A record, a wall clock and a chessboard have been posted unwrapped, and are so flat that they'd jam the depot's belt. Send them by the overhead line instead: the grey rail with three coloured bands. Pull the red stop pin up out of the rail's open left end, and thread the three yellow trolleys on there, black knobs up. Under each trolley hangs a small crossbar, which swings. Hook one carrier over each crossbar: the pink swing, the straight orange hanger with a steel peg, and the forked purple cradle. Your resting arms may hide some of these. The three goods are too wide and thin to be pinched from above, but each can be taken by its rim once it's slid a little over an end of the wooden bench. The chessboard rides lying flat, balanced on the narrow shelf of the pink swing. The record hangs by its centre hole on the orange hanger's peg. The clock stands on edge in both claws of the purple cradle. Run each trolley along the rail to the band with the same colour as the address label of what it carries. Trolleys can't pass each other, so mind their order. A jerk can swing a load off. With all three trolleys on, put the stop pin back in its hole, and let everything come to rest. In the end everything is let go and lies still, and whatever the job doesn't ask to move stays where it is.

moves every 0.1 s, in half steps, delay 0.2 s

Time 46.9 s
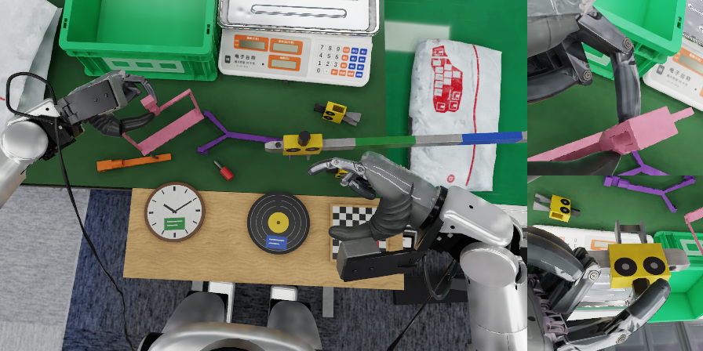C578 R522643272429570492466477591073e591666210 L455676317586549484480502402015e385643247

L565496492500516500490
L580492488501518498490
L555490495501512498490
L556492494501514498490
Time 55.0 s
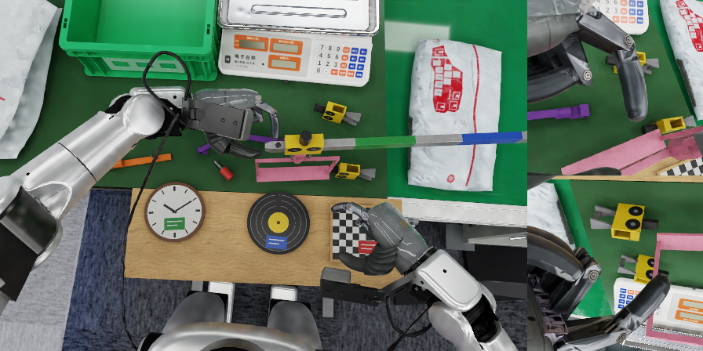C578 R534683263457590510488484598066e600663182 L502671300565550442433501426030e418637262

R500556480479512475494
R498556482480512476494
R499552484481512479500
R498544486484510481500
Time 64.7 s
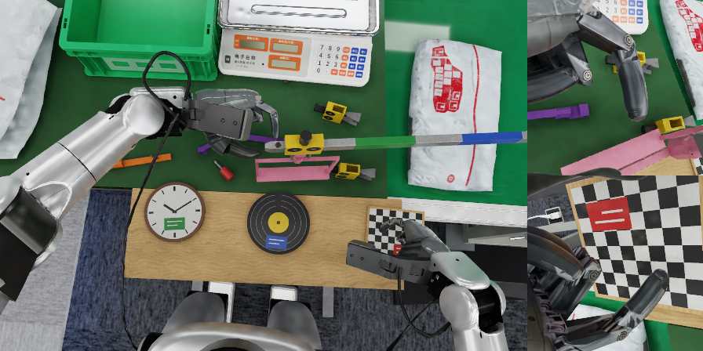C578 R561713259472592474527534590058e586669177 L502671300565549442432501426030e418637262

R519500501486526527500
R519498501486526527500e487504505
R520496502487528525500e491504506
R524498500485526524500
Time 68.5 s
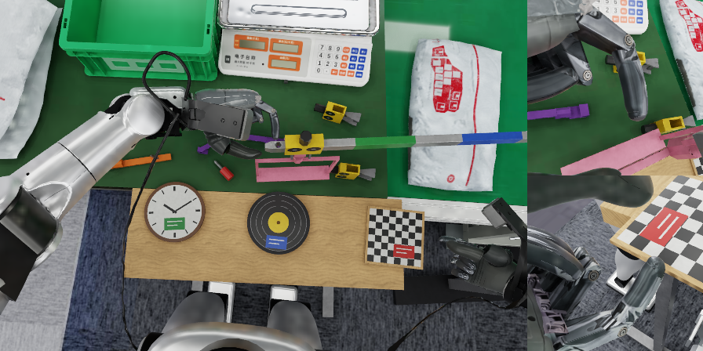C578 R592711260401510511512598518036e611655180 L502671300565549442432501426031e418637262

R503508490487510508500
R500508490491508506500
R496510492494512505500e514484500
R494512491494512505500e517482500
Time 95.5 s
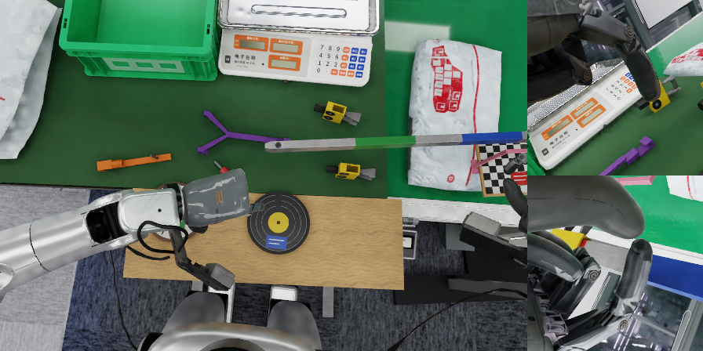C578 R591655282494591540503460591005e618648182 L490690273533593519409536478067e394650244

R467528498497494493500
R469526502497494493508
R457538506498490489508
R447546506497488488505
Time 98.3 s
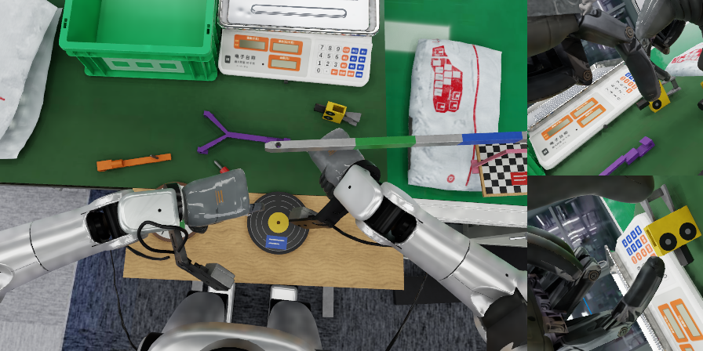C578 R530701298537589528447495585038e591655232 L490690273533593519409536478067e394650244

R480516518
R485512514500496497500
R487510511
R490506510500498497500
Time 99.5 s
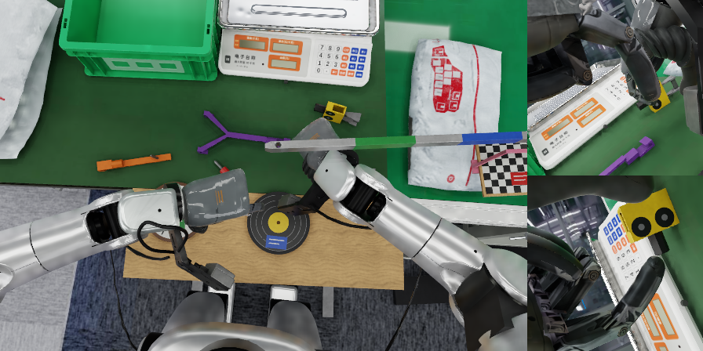C578 R525708304542587527445500584038e582653239 L490690273533593519409536478067e394650244

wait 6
R504500508499512509500
R510502514496524519500
R514504515495528524500
R515506513495528524500
R516504516497530525500
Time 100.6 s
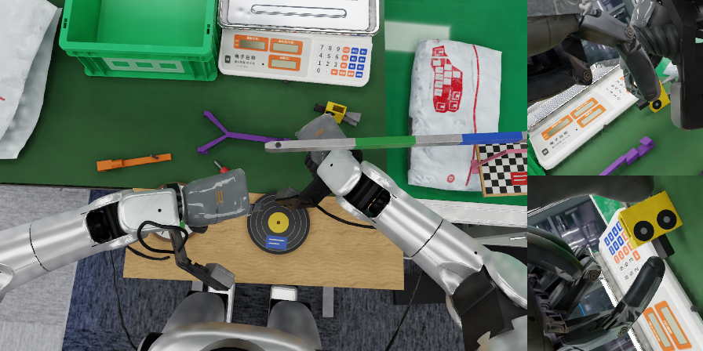C578 R526707307536590522454496589038e582654238 L490690273533593519409536478067e394650244

R517504517496530527500
R517504517494530525500
R519504518495530524500
R517504517495528524500
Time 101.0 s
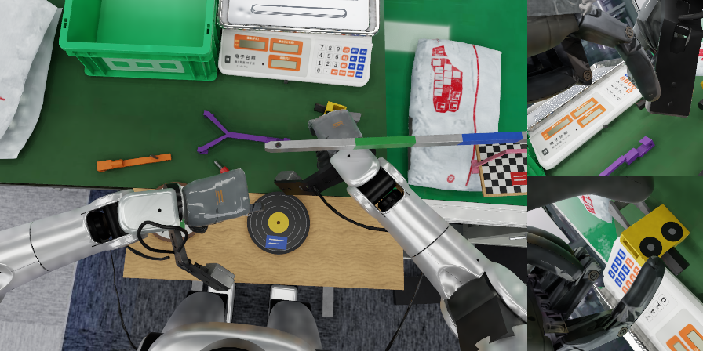C578 R530707311523596514475492596038e581658234 L490690273533593519409536478067e394650244

R518504516495528524500
R518502516494530525500
R518502516494530525500
R518502516495528524500
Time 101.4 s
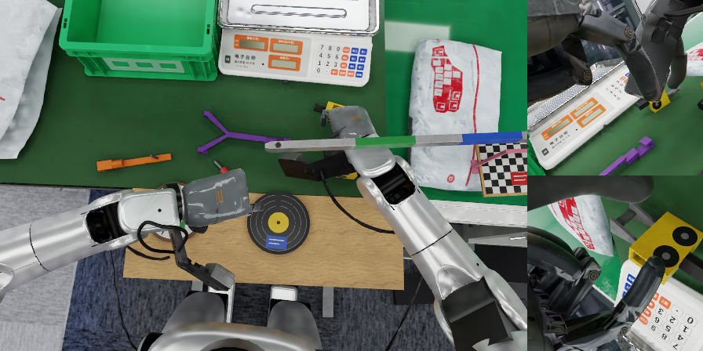C578 R533707315508599508496492600038e579660232 L490690273533593519409536478067e394650244

R517502514496524519500
R513502509497518515500
R510502507497514510500
R510502507499512509500
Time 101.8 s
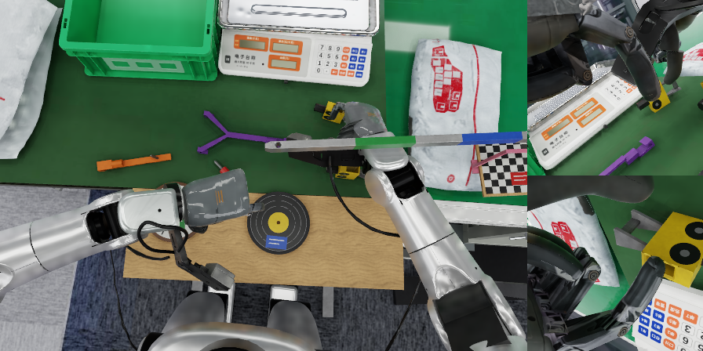C578 R537707318494600505515496599038e577661231 L490690273533593519409536478067e394650244

R509500509499510509500
R510500507497510510500
R511498508499512509500
R510500507498510506500
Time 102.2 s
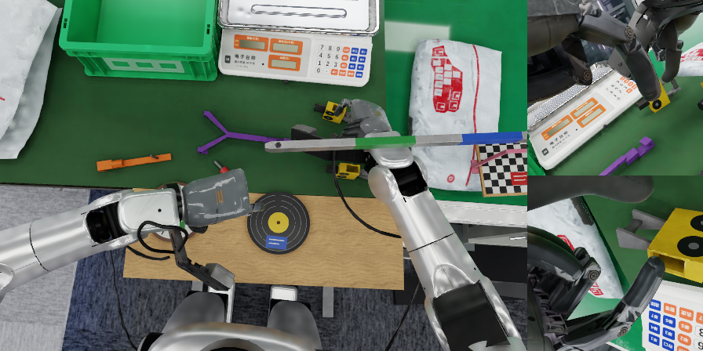C578 R539707320488599505523498597038e576662230 L490690273533593519409536478067e394650244

R503502502498506503500
hold
hold
hold
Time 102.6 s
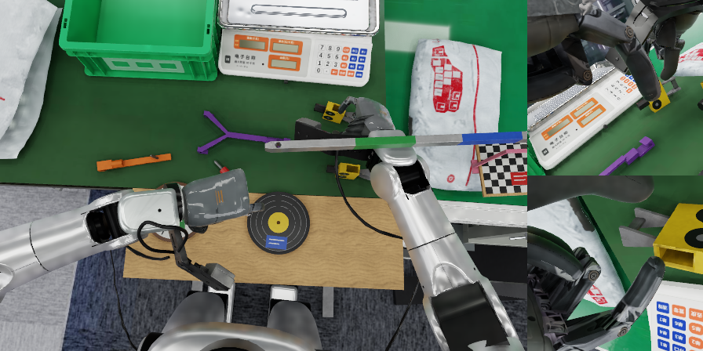C578 R540707321484599505528500596038e575661231 L490690273533593519409536478067e394650244

hold
R512510521
R520516537499504502500
R521512542
R510504527
R504508518
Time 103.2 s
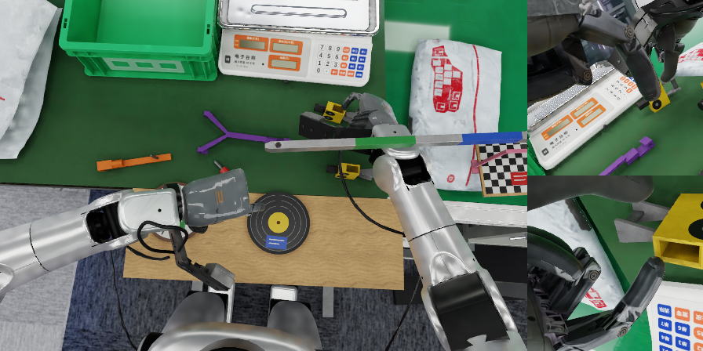C578 R543709326484599504530501595038e574659234 L490690273533593519409536478067e394650244

R501514516503500500500
R502516514
R502508511
R498508506
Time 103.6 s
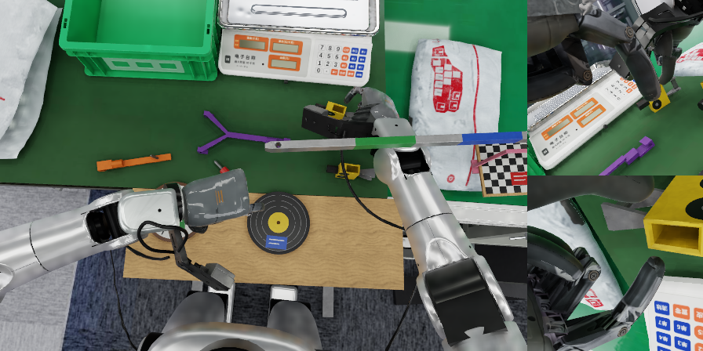C578 R544712329483598505531500595038e571656239 L490690273533593519409536478067e394650244

R497508505
R496512502
R496510502
R496510502
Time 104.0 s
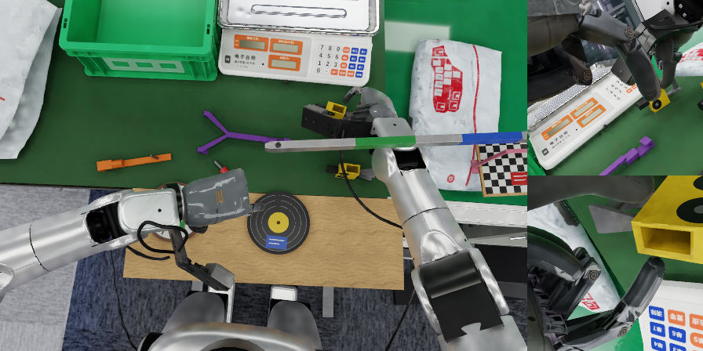C578 R544714330483598506531500595038e569654241 L490690273533593519409536478067e394650244

R496506502
hold
hold
hold
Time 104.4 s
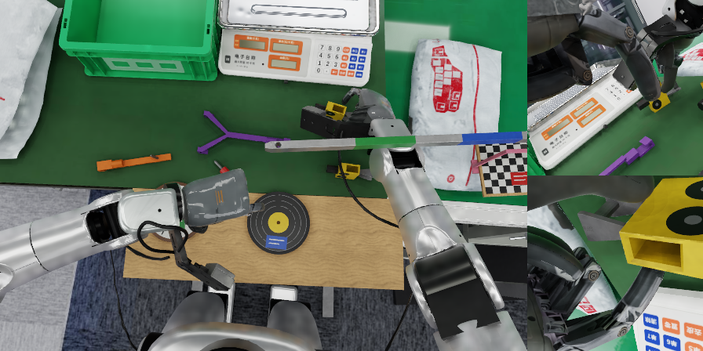C578 R544716330483598505531500595038e567653243 L490690273533593519409536478067e394650244

hold
R500500500500500500460
R500500500500502500460
R500500500500502500484
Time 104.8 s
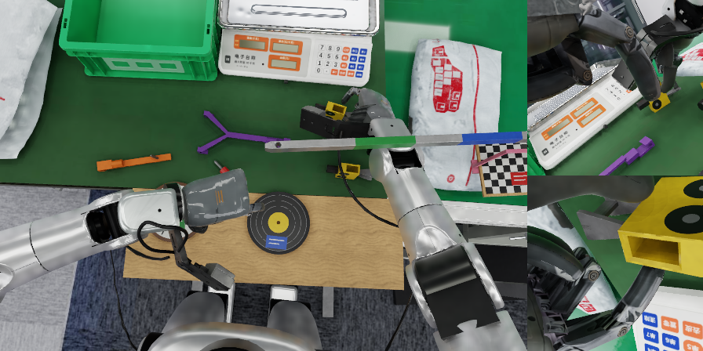C578 R544716331484598506531500595028e567653243 L490690273533593519409536478067e394650244

R500500500500500500484
R500500500500500500484
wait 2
R500472500
R500444500
R507462500
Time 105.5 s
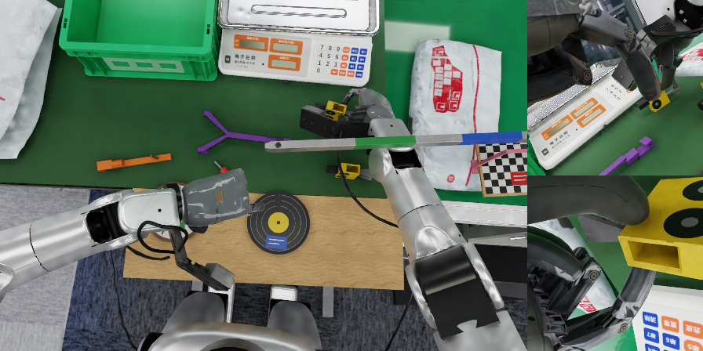C578 R543715331484599505531500595019e567653242 L490690273533593519409536478067e394650244

R508494499
R504504498
hold
hold
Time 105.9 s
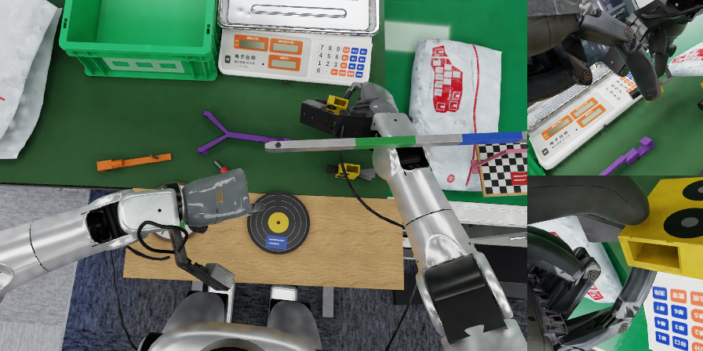C578 R543709331484598506531499595019e571656239 L490690273533593519409536478067e394650244

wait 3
R478498482500504510490
R454496465503506520490
R439500454504506522490
R460502467502504514490
R456498469504504518490 L493472503
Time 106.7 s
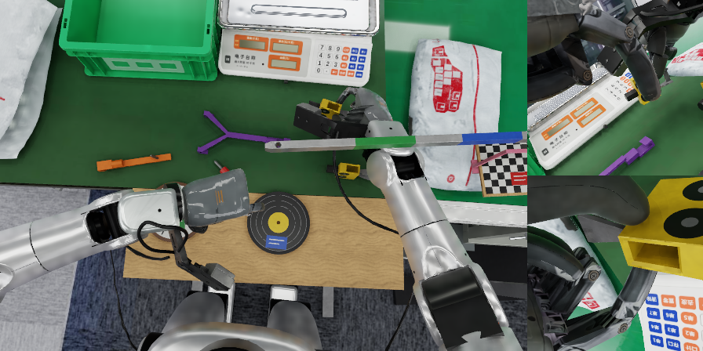C578 R538708327476597508534501594019e570659235 L490690273533593519409536478067e394650244

R448492463508506523490 L487444505502496501500
R438494453507504525490 L482432512504492501500e479490502
R440494453507504525490 L481434509502492501500e480490500
R441490455509502526490 L479434505502492501500
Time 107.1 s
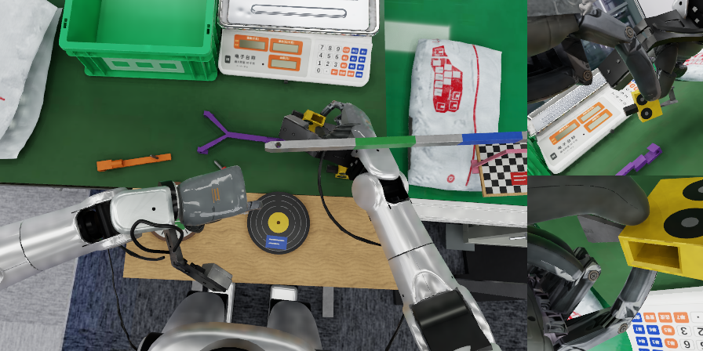C578 R529707320463592513538502593019e568665226 L489683274532593520410536477067e392649245

R446492459510502524490 L481436506504494501500
R449488461510500524490 L481434509503494502500
R449484461511498525490 L481430509502494501500
R469488475508498516490e498506482 L490456507e494490508
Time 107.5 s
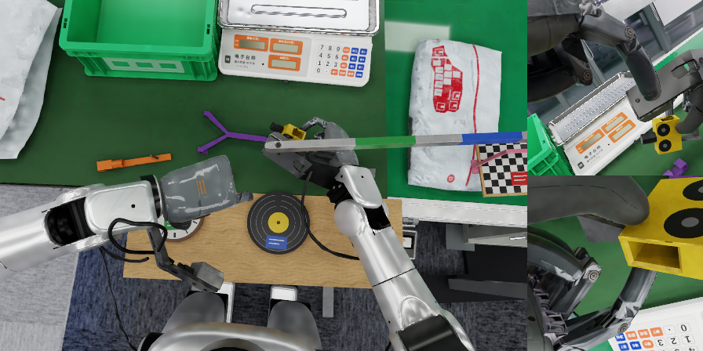C578 R518705312449583520539502592019e564669217 L485670275530593522411535472068e389646246

R472492477505500513490 L491464506503496500500
R485492490504500508490e508502496 L492478504e498494506
R472486480507496515490 L488458506502496501500
R467474477512496518490 L483442507500494503500
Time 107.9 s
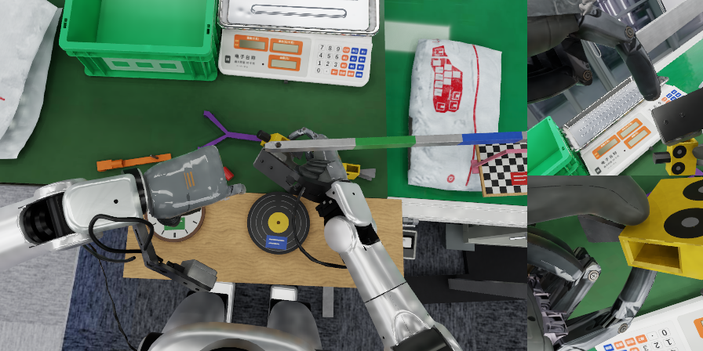C578 R512703307439576524539502592019e563671212 L483661276529593523411535470068e388644247

R477484481508496513490e501502488 L490454507504496501500e502492511
R476486483506496512490 L492462504504496501500
R474476481510494517490 L488448503502494501500
R464468474511492523490 L485428507503494500500
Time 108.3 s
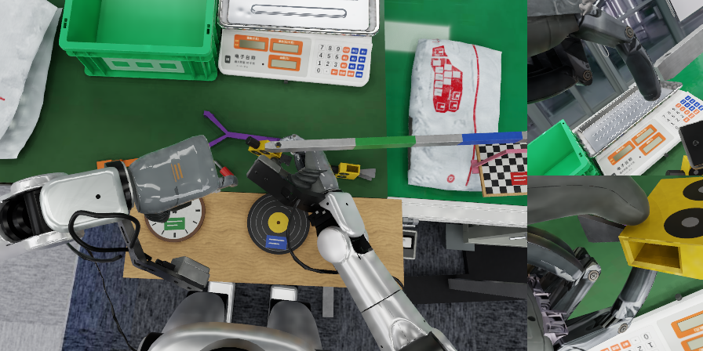C578 R507700303431567527537501593019e562672210 L481652277527593525412534467068e388642250

R476478485507494515490e502500497 L494454505e508490516
R479480488505496513490 L495462504503498500500
R475462487511492523490 L494476501
R478470487507492517490e505500503 L500486503e497490508
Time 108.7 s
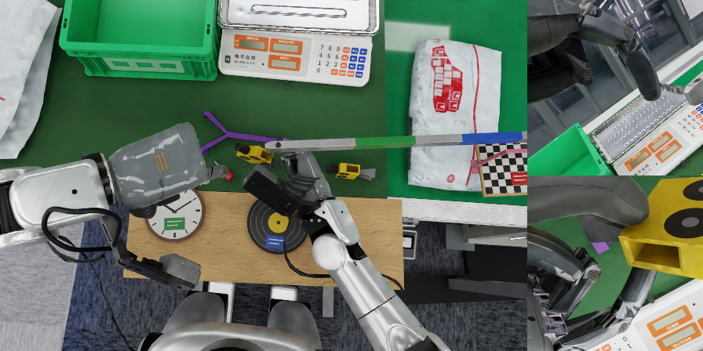C578 R502695299423557527533500594019e562672208 L478642278526593526413534464068e390641252

R475464487509490519490 Le491488506
R473446486511486525490
R481460492507490517490e504498508 L498500503e496496502
R480456493506490519490
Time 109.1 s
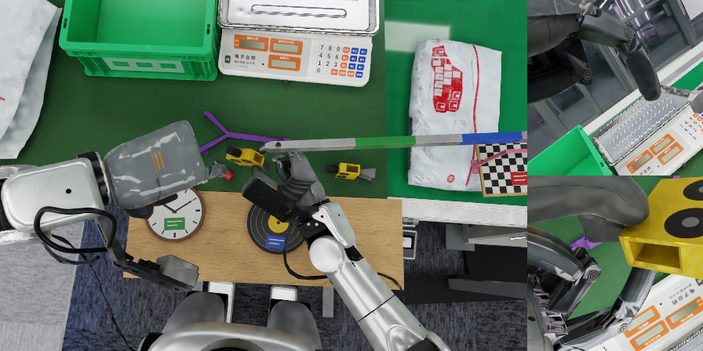C578 R497688296413543525527499596019e562672209 L478640277526593526413534465068e390639254

R488470496505492513490
R485456497505490521490
R490466497504492515490e506496512 Le491488506
R485452497506490519490 Le488484506
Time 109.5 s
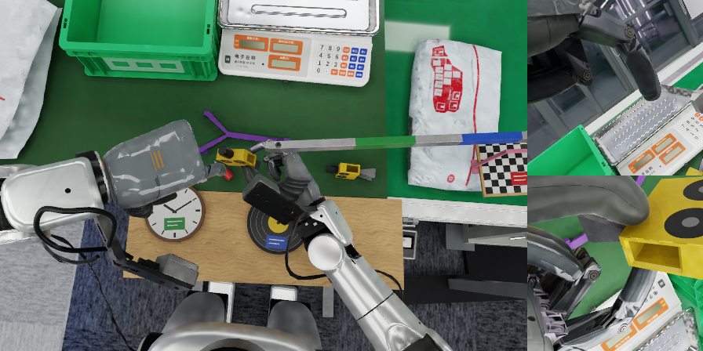C578 R494681295407531520520499598019e563672210 L478640278526593527413534464068e390639254

R486440495505484528490 L498498503
R491456499503490520490e504496515 Le495494504
R493460500503492517490
R496468499502492514490
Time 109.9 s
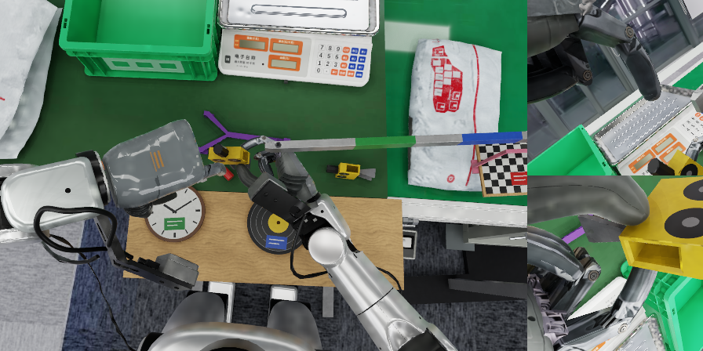C578 R492672294402515512512500599019e563671212 L478640278526593527413534464068e389637255

R498462499502492518490
R501462498499490522490
R498462499500490520490 Le489486505
R500470500502494514490 Le488484506
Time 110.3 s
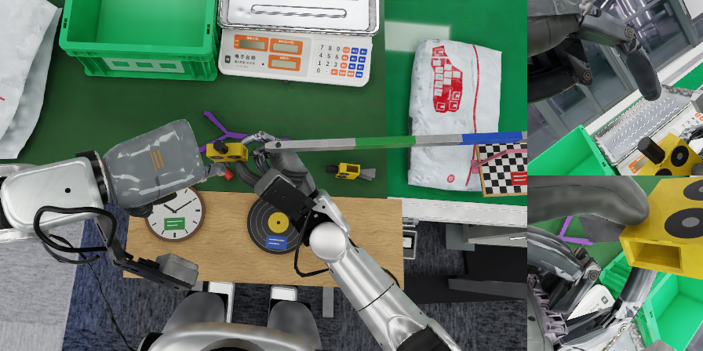C578 R491666293400503506506501600019e563671213 L478640278526593527413534464068e388637255

R503476500501496513490 L498500503
R506480499501496513490
R504482498501496513490
R504486498499498512490
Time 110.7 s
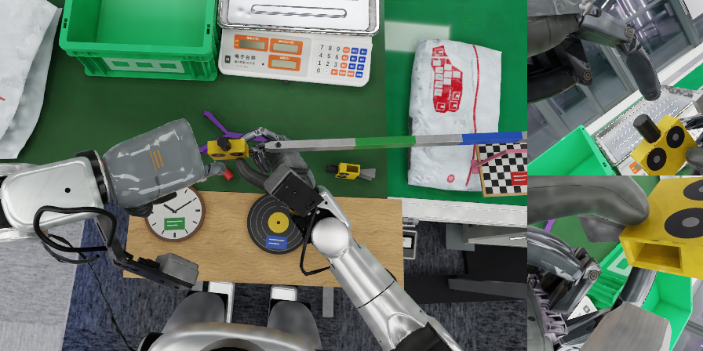C578 R492661293400493502502502600019e562670214 L478640278525593527413534464068e387635256

R504488498500498510490e507498505
R505488496500496510490e508498506
R506488499501496508490
R504492501 Le492490504
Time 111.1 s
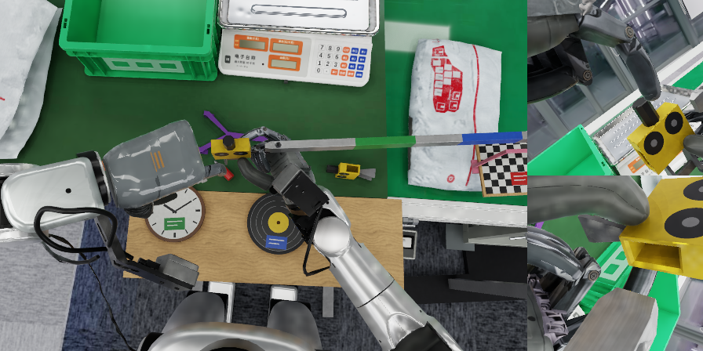C578 R493658293401485500500503600019e562670214 L478640278526593527413534464068e387635256

Le493490503
L498498503
hold
hold
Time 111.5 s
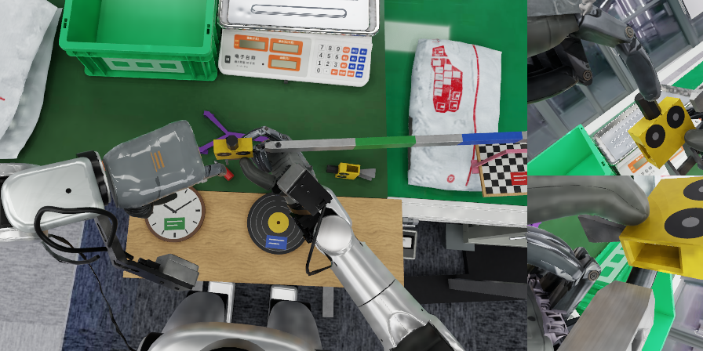C578 R494658293402482499498503600019e563670215 L478640278526593527413534464068e386634256

hold
hold
hold
hold
R507502500498502499490
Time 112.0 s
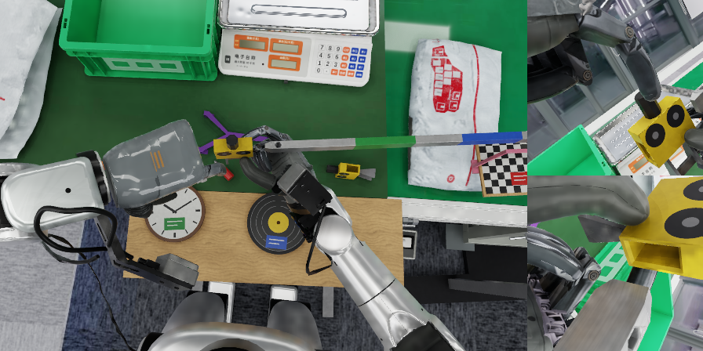C578 R494657293402482499498502600019e563670215 L478640278526593527413534464068e386634256

R516502502498504499490
R519504501498506499490
R520506502
R520504500
R520504500
